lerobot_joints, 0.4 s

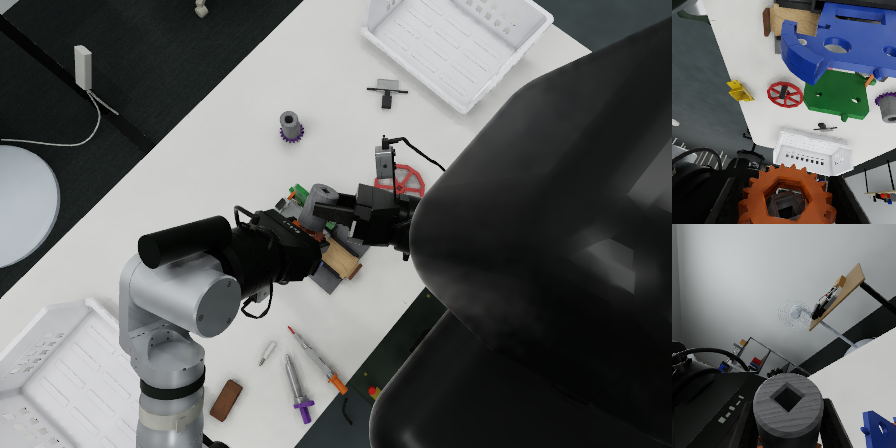R joints -4 -34 55 -129 90 34 56, 282 -9 345, 88 46 7, 32 -51 -80, 44. L joints -47 47 -23 -120 83 84 -69, 275 41 316, -13 -60 -79, 98 6 -21, 62. Camera 170 86 932, 13 -14 -98, -75 -66 0
{"right_j1.pos": -3.8, "right_j2.pos": -33.9, "right_j3.pos": 54.5, "right_j4.pos": -129.0, "right_j5.pos": 90.2, "right_j6.pos": 34.1, "right_j7.pos": 55.8, "right_grip.pos": 48, "left_j1.pos": -47.0, "left_j2.pos": 46.8, "left_j3.pos": -23.5, "left_j4.pos": -120.5, "left_j5.pos": 82.8, "left_j6.pos": 84.3, "left_j7.pos": -69.0, "left_grip.pos": 67}

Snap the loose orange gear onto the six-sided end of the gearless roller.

{"right_j1.pos": -3.8, "right_j2.pos": -33.9, "right_j3.pos": 54.5, "right_j4.pos": -129.0, "right_j5.pos": 90.3, "right_j6.pos": 34.1, "right_j7.pos": 55.8, "right_grip.pos": 0, "left_j1.pos": -47.9, "left_j2.pos": 46.2, "left_j3.pos": -23.9, "left_j4.pos": -120.3, "left_j5.pos": 82.7, "left_j6.pos": 84.7, "left_j7.pos": -70.0, "left_grip.pos": 23}
